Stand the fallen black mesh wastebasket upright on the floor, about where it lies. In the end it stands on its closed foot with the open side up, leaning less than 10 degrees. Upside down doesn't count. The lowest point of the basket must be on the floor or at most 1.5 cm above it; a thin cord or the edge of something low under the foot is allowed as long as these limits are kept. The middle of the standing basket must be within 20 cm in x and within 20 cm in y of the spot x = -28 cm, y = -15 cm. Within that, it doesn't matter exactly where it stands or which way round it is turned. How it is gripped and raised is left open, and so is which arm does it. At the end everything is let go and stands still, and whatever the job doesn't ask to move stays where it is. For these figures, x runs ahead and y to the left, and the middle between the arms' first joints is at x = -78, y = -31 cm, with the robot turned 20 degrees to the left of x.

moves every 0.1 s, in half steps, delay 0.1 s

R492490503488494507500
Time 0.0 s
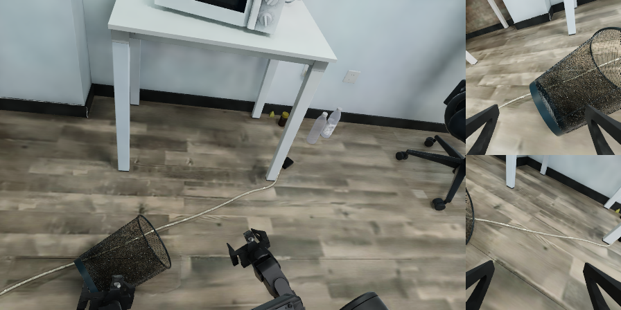C545 R558757401460539583582473551100e626749302 L453755350459538583590533530099e486748235

R484476506477488516500
R482456520481488517492
R479448525483488516492
R468462520479486517492
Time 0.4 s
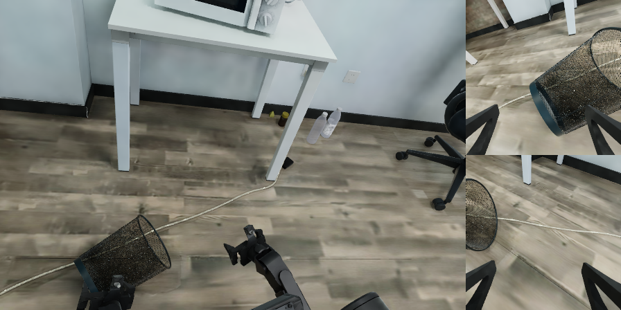C545 R552755400447550568578497563091e625749307 L453755350459538583590533530099e486748235

R465474519477486516500
R461484521478488514493
R457496520475488515495
R446502516474488517494
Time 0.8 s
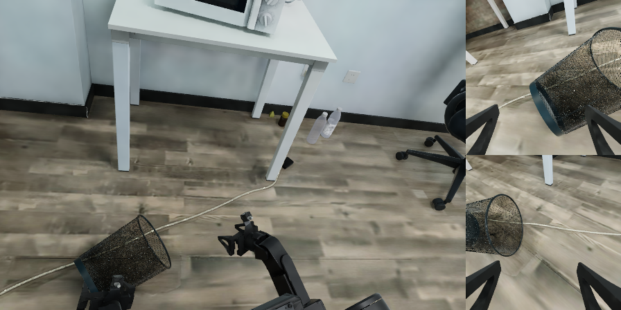C545 R543751401433553552569518570082e620748316 L453755350459538583590533530099e486748235

R438506515473488516500
R428510508469486519493
R425514509472486518495
R422520505473486516495
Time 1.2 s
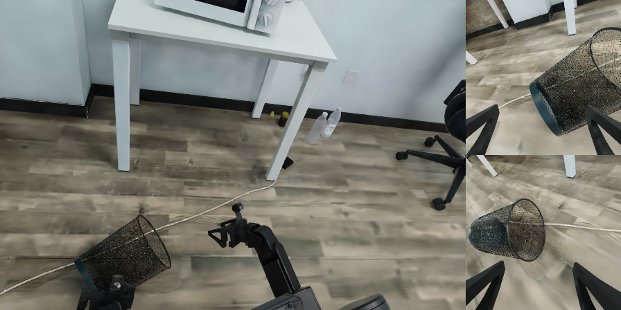C545 R531751403422552535558541571073e612748324 L453755350459538583590533530099e486748235

R421524502470484517500
R448518502480490510500
R452522504481492507500
R437522497476488513500
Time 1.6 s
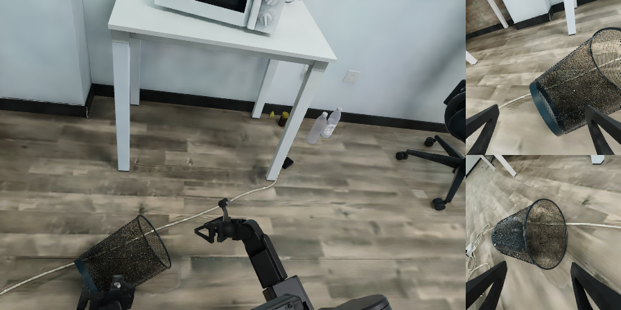C545 R520755403415548520548557567071e604746331 L453755350459538583590533530099e486748235

R445516500480490510500
R447518499480490508500
R452522499480490510500
R447524499480490508500
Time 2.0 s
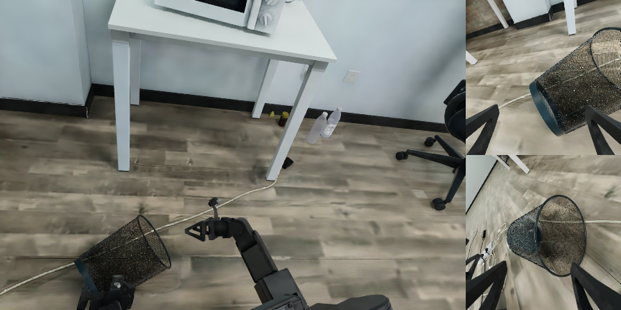C545 R510758403410542507537569562071e598745335 L453755350459538583590533530099e486748235

R463514498489494504500
R472514498490496502500
R472512498488494506500
R468508498488494506500
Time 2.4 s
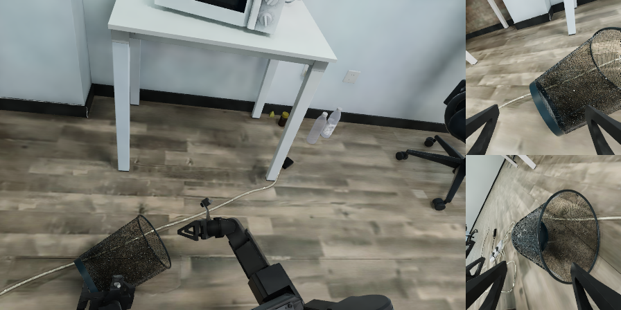C545 R504761402408538500532576557071e594743338 L453755350459538583590533530099e486748235

R471508500492496503500
R477506498494496504500
R479506497494496504500
R479504499494496504500
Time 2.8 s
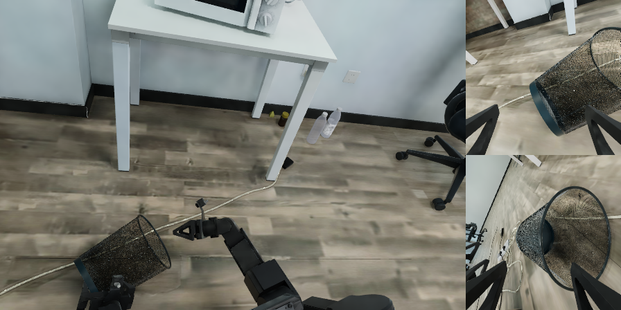C545 R501763402407536496528579555071e591741341 L453755350459538583590533530099e486748235

R477504498492496503500
R480502500495498502500
R485498499e498492514
R491498500e503494512
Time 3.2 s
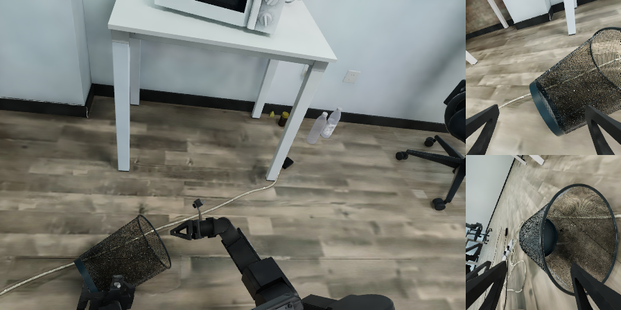C545 R498763401406533494525582552071e590740342 L453755350459538583590533530099e486748235

hold
R505498509
R505498509
R505498509
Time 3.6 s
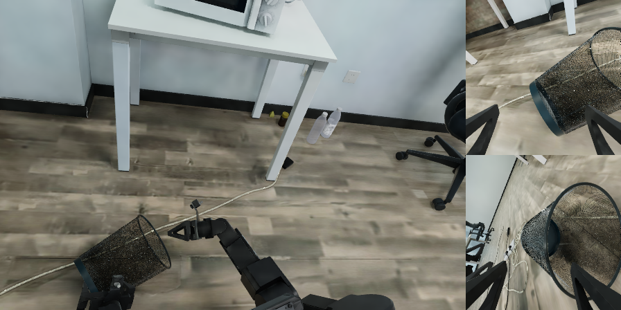C545 R497763401406534493525581552071e589740343 L453755350459538583590533530099e486748235

R505500504
hold
hold
hold
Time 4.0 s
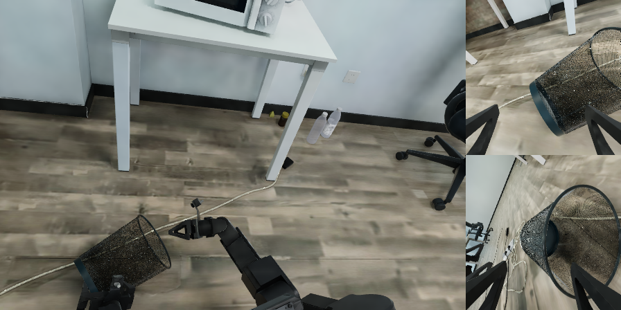C545 R497763401406534493526581553071e589739344 L453755350459538583590533530099e486748235

R472512498
R444522498
R429526491
R423518481496494500495
R437520479496496500495
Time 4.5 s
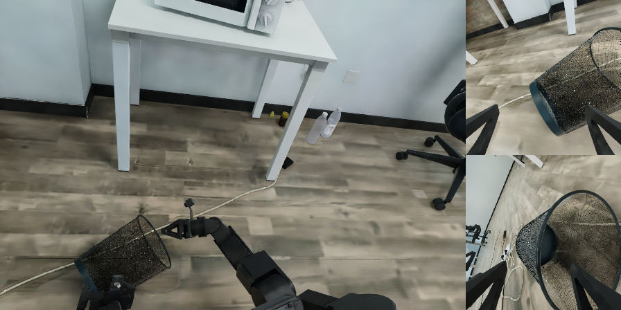C545 R488766403406534495526580553068e584735348 L453755350459538583590533530099e486748235

R452520484496498500492
R459518483496496498492
R467510485496496498494
R467502485497496501492
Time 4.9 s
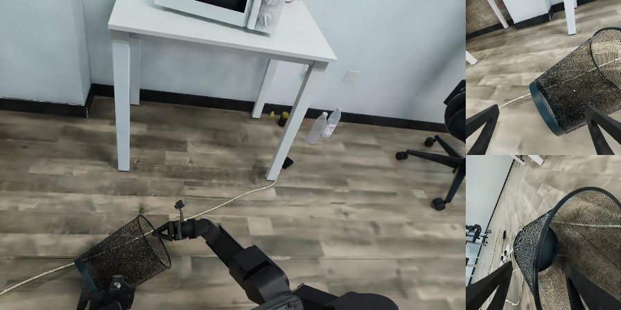C545 R482770402406535494527581552057e578731352 L453755350459538583590533530099e486748235

R469502485499498502492
R468506483500498500495
R468502483e480480515
R470502484e478476518
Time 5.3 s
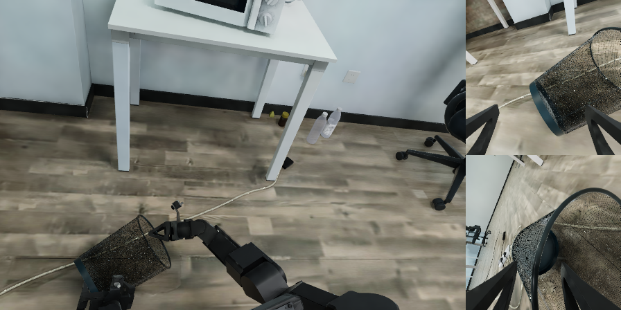C545 R478770402406533495526582552048e576728354 L453755350459538583590533530099e486748235

R476506486501494498500
R482506491
R484506488496498498495
R482502482498496499495
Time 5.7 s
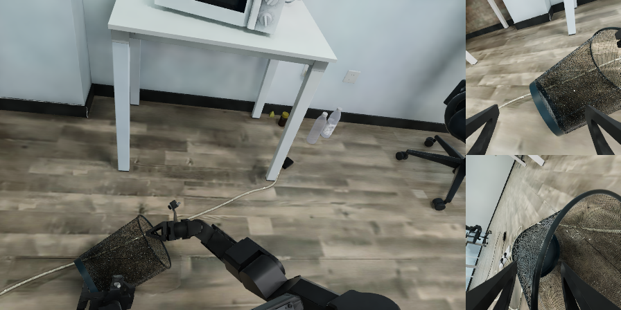C545 R477771403406534495527581552046e574725357 L453755350459538583590533530099e486748235

R483496481500496500492
R484498483500496500492
R483492485501496503492
R485498484499496502492
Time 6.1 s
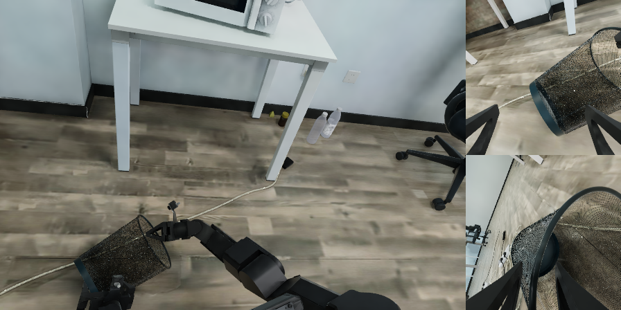C545 R477771402406535494527581552034e573725357 L453755350459538583590533530099e486748235

R488496488499498502492
R494500495500500500492
R497498496502500501492
R499500497500500500492
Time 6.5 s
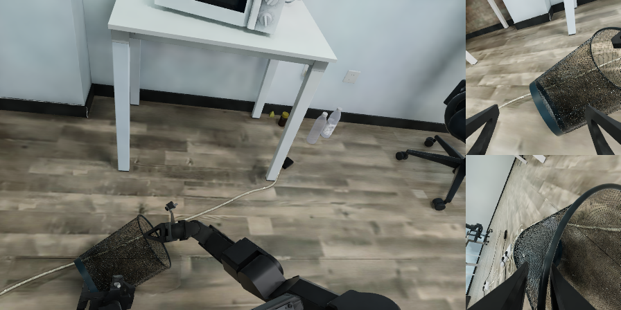C545 R475771401406534493526581553021e572725357 L453755350459538583590533530099e486748235

R503500499500500500492
R503500499500500500495
R503504499500500500495
R503506499498500499506
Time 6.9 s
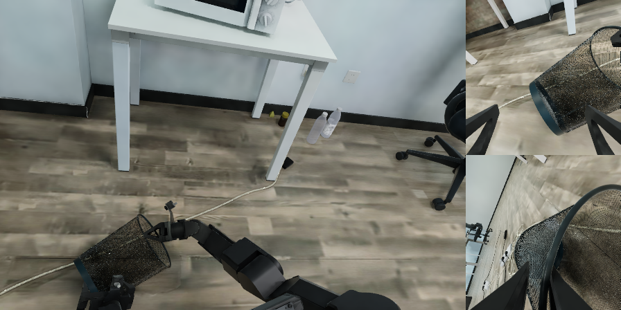C545 R475770400406534493525581553021e572725357 L453755350459538583590533530099e486748235

R502506501
R502504501
hold
hold
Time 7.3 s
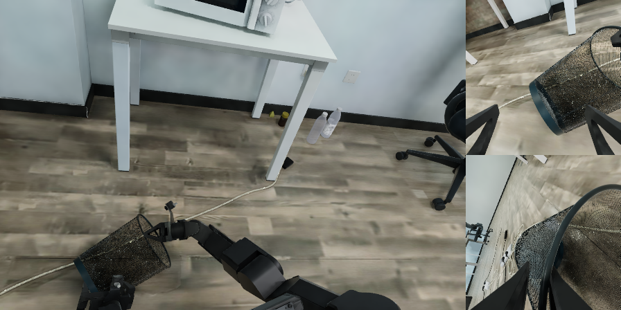C545 R475770400406533493525581553020e572725357 L453755350459538583590533530099e486748235

hold
R503504499
R502478496505496494490
R501450498511494490490
R501414489525488490490
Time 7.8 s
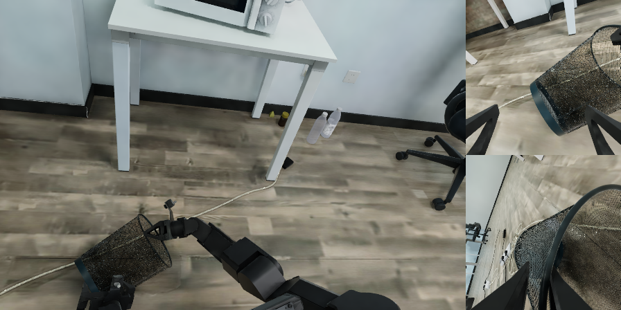C545 R474766400408538491528580554019e573726356 L453755350459538583590533530099e486748235

R509392495532486484482
R510388498536484484483
R510396498538484485485
R510426489537484482489
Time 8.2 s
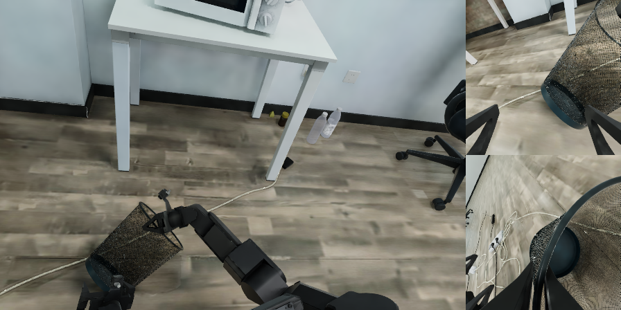C545 R474750396416554489532564570007e576729354 L453755350459538583590533530099e486748235

R510446489535484481494
R506456483533484482494e517480530
R500456482534484485494e514476531
R499466484537482487494
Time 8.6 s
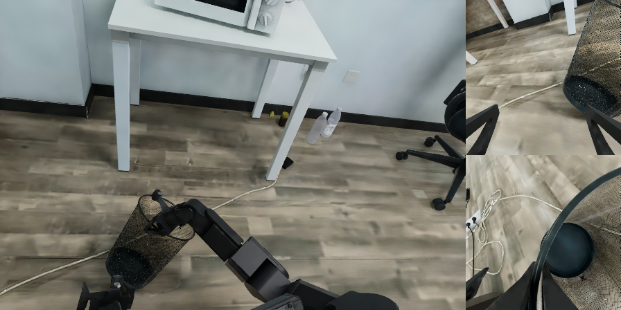C545 R477749391430571492534543584007e578728356 L453755350459538583590533530099e486748235

R493476481535482488494
R495492478534480485494
R496504480534480485494
R497518483532482484494
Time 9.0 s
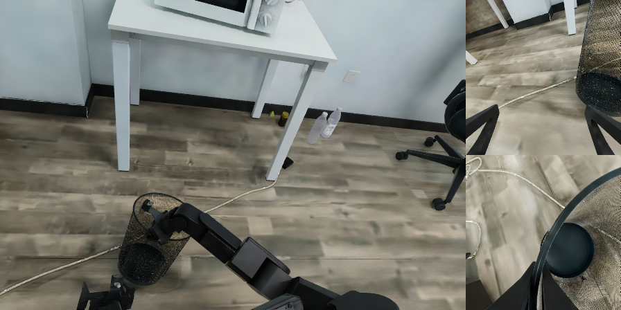C545 R477754386442581499528521594007e578726358 L453755350459538583590533530099e486748235

R498522486531484486494
R494506493519488493494
R495508496516490494494e499486515
R498512499519490493494
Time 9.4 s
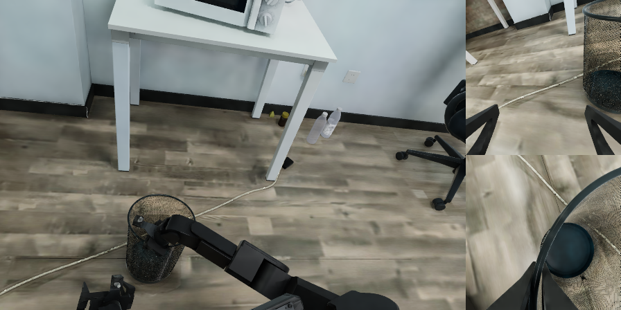C545 R477760382450586506521505598007e577725358 L453755350459538583590533530099e486748235

R500514500518488491494
R499506506514492493494
R498504510510496498494
R495500506505498503494
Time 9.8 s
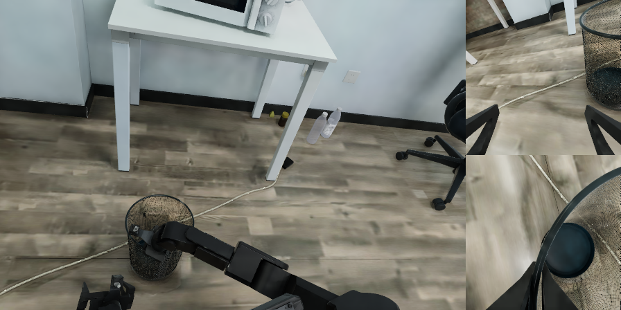C545 R477765382455589511516496599007e576724359 L453755350459538583590533530099e486748235

R495500506
R496502503
R496508503
R499512502
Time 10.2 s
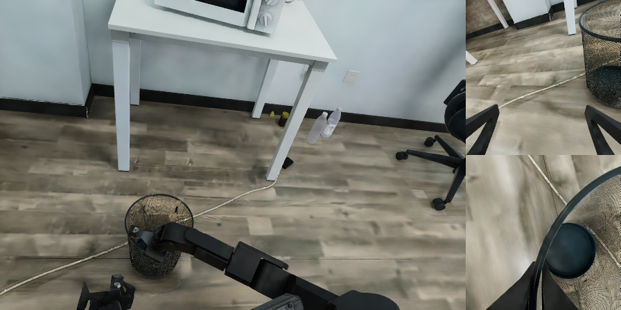C545 R477766382454588513516494599007e576724359 L453755350459538583590533530099e486748235

R500508500
R498504499
hold
hold
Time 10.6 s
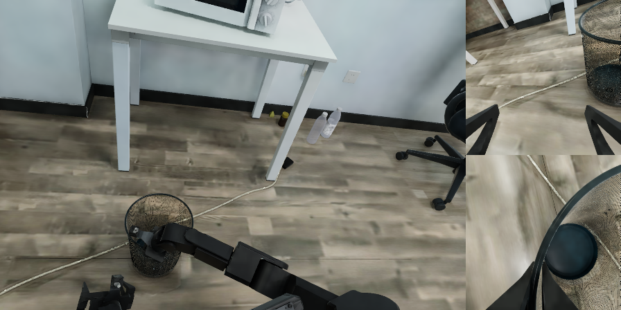C545 R477768383455588513516494598007e576724359 L453755350459538583590533530099e486748235

R497500496
R497500496
R496498498
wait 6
R498498499500500500534
R499498497500500500534
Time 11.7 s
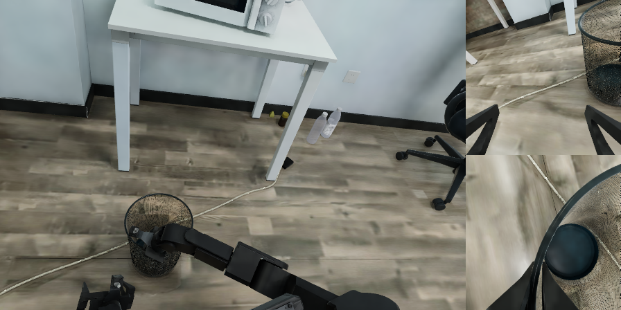C545 R477768383454588513516494599014e576724359 L453755350459538583590533530099e486748235

R499498497500500500526
R499498497500500500507
hold
hold
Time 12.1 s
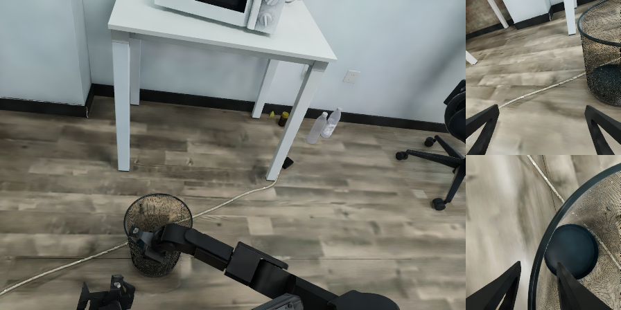C545 R477768383454588513516494599040e576724359 L453755350459538583590533530099e486748235

hold
R505482498500500500521
R512466497500500500521
R522430495500498504521
R536410499500500504511
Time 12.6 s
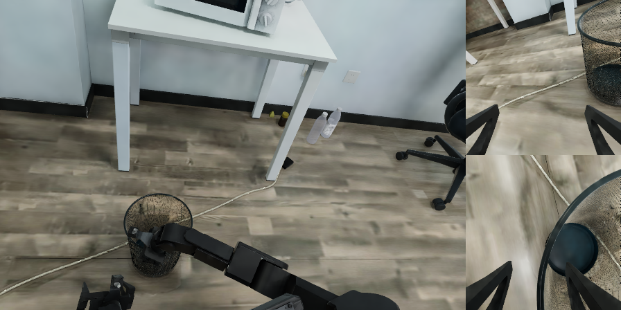C545 R478762379456589511514495599064e577724360 L453755350459538583590533530099e486748235

R542408509505502504506
R536416504
R521448503
R511476510e516490512
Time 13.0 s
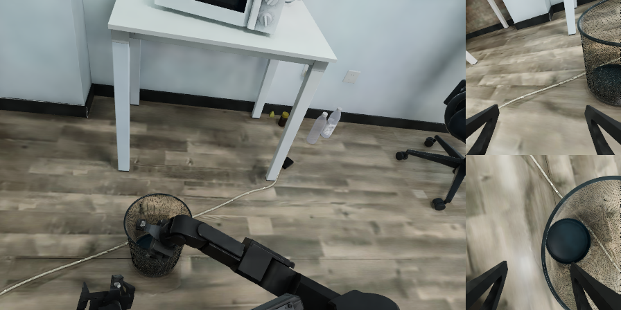C545 R484748378455588512514494599070e582723361 L453755350459538583590533530099e486748235

R511494514e513490510
R512496517
R509496513
R510496511
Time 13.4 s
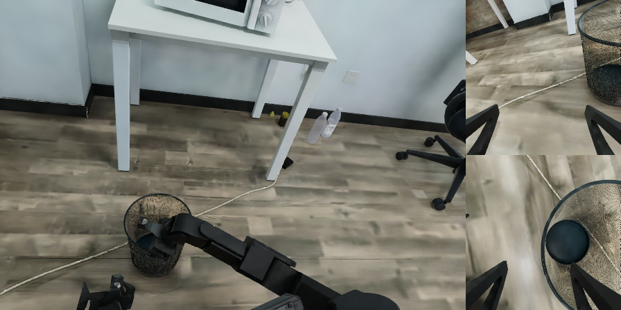C545 R484748379454588512515495599070e583723362 L453755350459538583590533530099e486748235

R508496511
R504496506
hold
hold
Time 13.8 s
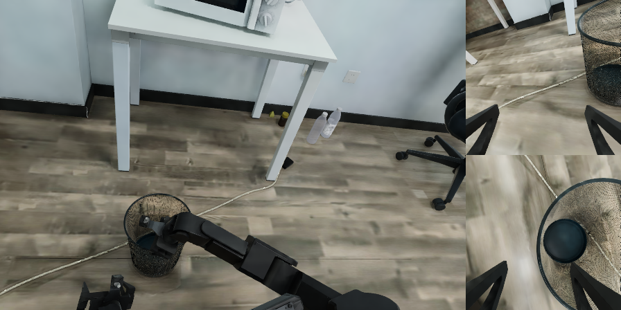C545 R485747380455588513515494599070e583723363 L453755350459538583590533530099e486748235

hold
hold
hold
hold
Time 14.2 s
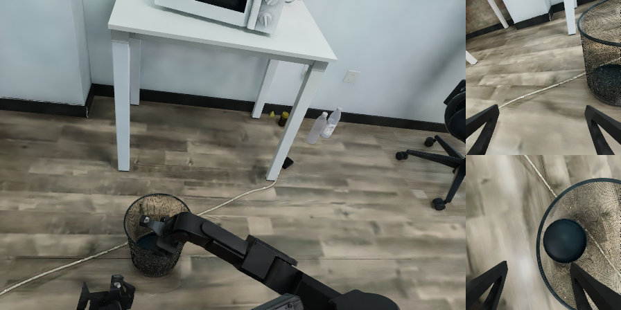C545 R485747380455588513515494599070e583723363 L453755350459538583590533530099e486748235

hold
hold
hold
hold
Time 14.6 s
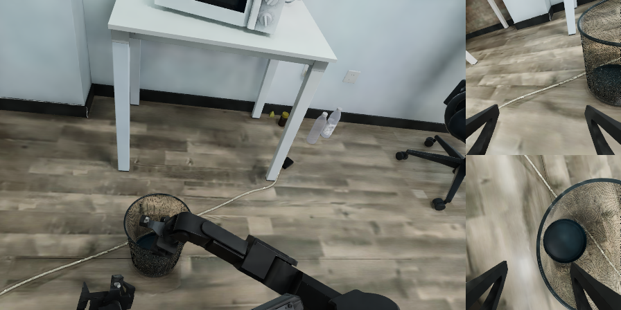C545 R485747380454588513515494599070e583723363 L453755350459538583590533530099e486748235

hold
hold
hold
hold
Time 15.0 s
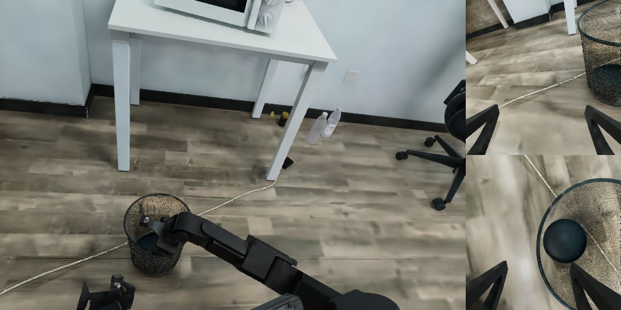C545 R485747380454588513515494599070e583723363 L453755350459538583590533530099e486748235

done
